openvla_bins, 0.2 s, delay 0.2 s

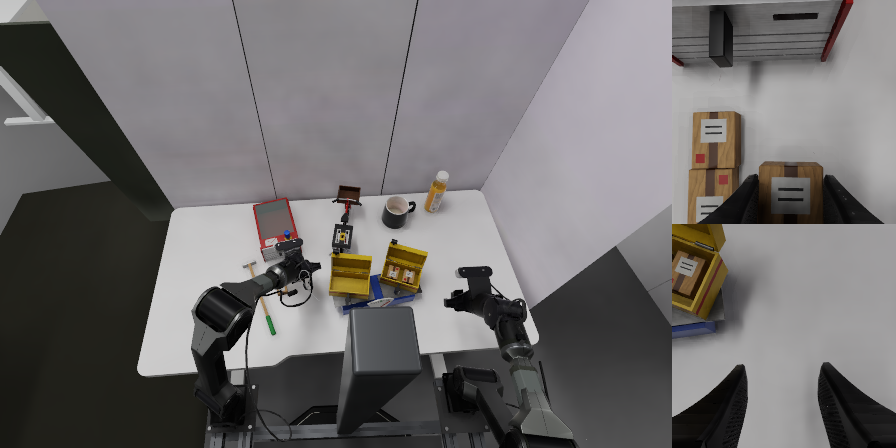R 343 195 943, -4 4 100, 100 -6 5, 40. L -123 151 1095, -10 18 98, 97 -20 13, 34. Camera 1072, 0 -55 -84

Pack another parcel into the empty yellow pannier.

128 128 128 128 128 128 102 135 136 110 129 133 135 77
